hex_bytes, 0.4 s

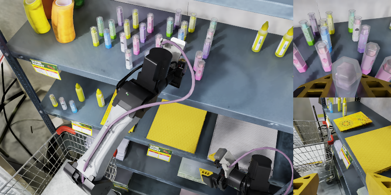R 205 933 377, -73 35 59, 63 0 77, 55. L 92 652 594, 46 31 83, 87 -1 -49, 23. Camera 1124, 0 82 57, 100 0 0

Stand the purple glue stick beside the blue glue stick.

80080080080080080068180E8007FD7FE7FF7FEDCF
